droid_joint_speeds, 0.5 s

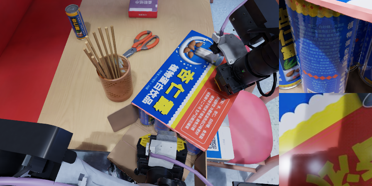R joints 30 77 61 -54 0 1, 255 -167 152, 30 16 -94, 48 -88 0, 0. L joints -97 115 63 -46 -70 -101, 116 -17 82, 94 -7 -34, -6 -100 4, 61. Camera -39 6 581, 50 8 -86, 8 -100 -5

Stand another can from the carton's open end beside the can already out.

[0.00, 0.00, 0.00, 0.00, 0.00, 0.00, 1.00, 0.00, 0.01, 0.01, -0.03, -0.01, -0.03, 0.36]
